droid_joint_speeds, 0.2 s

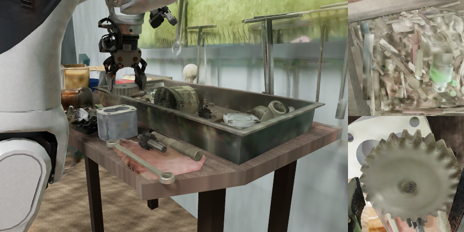R joints 5 -61 -14 -128 -7 24 69, 223 -13 125, 2 21 -98, 97 -23 -3, 77. L joints 16 -44 -41 -97 27 30 -81, 560 232 300, 56 -10 -82, -15 -99 2, 120. Camera -135 -668 265, 60 75 -28, 78 -63 0

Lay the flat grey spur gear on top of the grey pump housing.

[-0.07, -0.11, -0.18, -0.08, -0.14, 0.13, -0.11, 0.70, 0.00, 0.00, 0.00, 0.00, 0.00, 0.00, 0.00, 0.00]
